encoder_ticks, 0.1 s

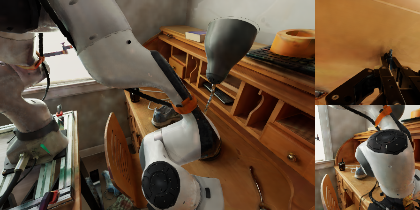R joints -43 39 -5 -112 68 149 -119, 469 -434 19, 49 10 -87, -21 98 -1, 8. Camera 246 -589 563, 34 75 -57, 91 -41 0
1564,2491,1996,779,2823,3743,694,8

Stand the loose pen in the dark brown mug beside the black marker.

1574,2424,1980,744,2778,3722,750,0
